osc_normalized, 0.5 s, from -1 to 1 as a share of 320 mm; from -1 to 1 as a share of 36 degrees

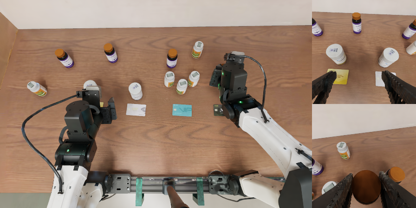R 420 -210 175, 85 -18 -50, -21 -98 0, 40. L 288 248 174, 81 0 -58, 0 -100 0, 70. Camera 63 39 788, 33 2 -94, 0 -100 -2

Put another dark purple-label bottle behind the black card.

[-0.028, -0.051, -0.194, -0.003, 0.005, -0.059, 1.00, 0.000, 0.000, 0.000, 0.000, 0.000, 0.000, -0.48]
